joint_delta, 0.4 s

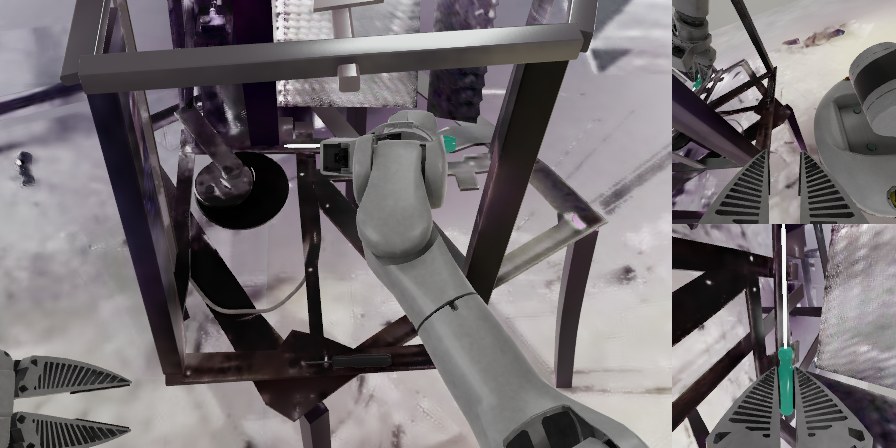R joints -20 7 -26 -64 -92 -33 55, 742 -98 617, 69 -15 -71, 72 -1 69, 18. L joints 91 69 -21 -107 -19 -14 -58, 363 240 661, 24 -70 -68, -96 -4 -29, 39. Camera 52 17 1448, 56 -1 -83, -2 -100 0

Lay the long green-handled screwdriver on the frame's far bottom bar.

R550496478582557495461485 L500500500500500500501501
